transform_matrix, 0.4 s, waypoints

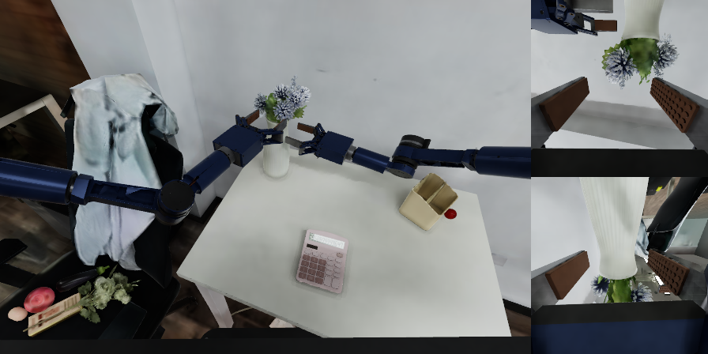R 667 -89 199, 53 85 0, -85 53 0, 73. L 589 -21 304, 83 -56 -3, 56 83 -3, 75. Base. Camera 23 -1 678, 69 -1 -73, -1 -100 0
right matrix: -0.002 -0.850 0.527 0.667 -0.002 0.527 0.850 -0.089 -1.000 0.000 -0.003 0.199; gripper: 0.073
left matrix: -0.035 0.556 0.830 0.589 -0.007 0.831 -0.557 -0.021 -0.999 -0.025 -0.025 0.304; gripper: 0.075
base: 0.000 0.000 0.000

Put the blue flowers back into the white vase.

right matrix: -0.004 -0.849 0.528 0.666 -0.003 0.528 0.849 -0.092 -1.000 0.002 -0.004 0.200; gripper: 0.075
left matrix: -0.036 0.556 0.830 0.589 -0.007 0.831 -0.557 -0.021 -0.999 -0.025 -0.026 0.304
